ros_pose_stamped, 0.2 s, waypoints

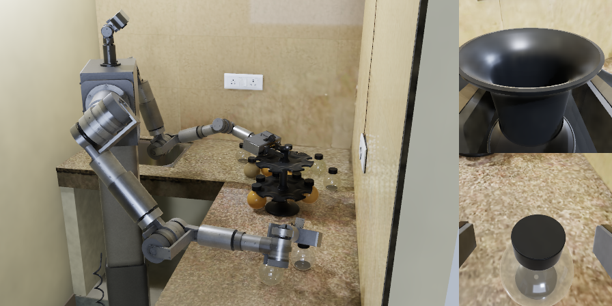R 602 -401 131, 42 76 -50, 87 -49 -1, 66. L 651 55 249, 64 -75 -16, -76 -65 -1, 38. Camera 178 -1766 933, 13 93 -34, 99 -14 0
right_pose: {position: {x: 0.6022, y: -0.4011, z: 0.1307}, orientation: {x: -0.748, y: -0.437, z: -0.429, w: 0.256}}
right_gripper: {position: 0.0657}
left_pose: {position: {x: 0.6510, y: 0.0550, z: 0.2491}, orientation: {x: 0.691, y: -0.323, z: 0.590, w: 0.266}}
left_gripper: {position: 0.0377}

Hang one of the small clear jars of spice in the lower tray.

right_pose: {position: {x: 0.6146, y: -0.3859, z: 0.1025}, orientation: {x: -0.749, y: -0.438, z: -0.428, w: 0.255}}
right_gripper: {position: 0.0662}
left_pose: {position: {x: 0.6514, y: 0.0556, z: 0.2492}, orientation: {x: 0.691, y: -0.322, z: 0.587, w: 0.270}}
left_gripper: {position: 0.0334}
